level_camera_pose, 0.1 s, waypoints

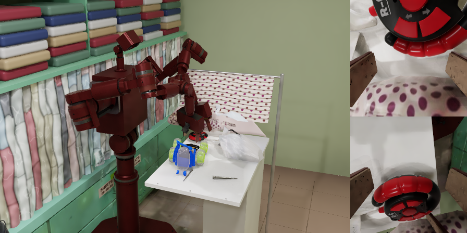R 81 741 1736, 7 96 28, -74 -14 66, 74. L 150 734 1821, 34 94 -6, -73 30 61, 73. Camera 777, 0 34 94, 100 0 0
R520685684507596528426486566074 L538683705534594494427530561073

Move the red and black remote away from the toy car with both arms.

R520682684506596527427486567074 L537681705535594496427530562074
